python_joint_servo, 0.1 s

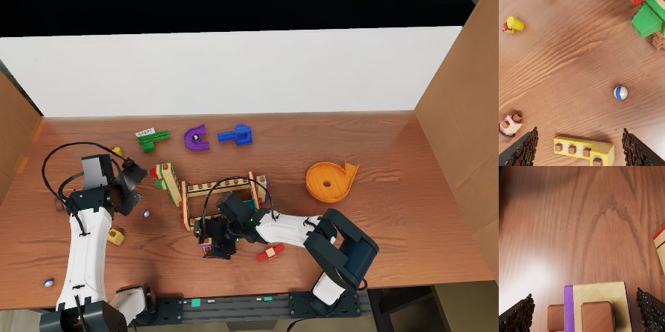R joints 51 90 44 -7 -30 -30, 169 80 82, -5 71 -70, 100 6 -1, 70. L joints 10 64 59 -51 0 45, 284 306 211, 56 11 -82, -45 -79 -41, 57. Camera -150 -30 964, 56 -2 -83, -4 -100 0
right.servo_j([0.891, 1.564, 0.762, -0.117, -0.530, -0.531])
right.gripper.move(0.070)
left.servo_j([0.166, 1.110, 1.038, -0.891, 0.006, 0.781])
left.gripper.move(0.057)

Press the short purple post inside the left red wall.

left.servo_j([0.166, 1.110, 1.040, -0.890, 0.008, 0.782])
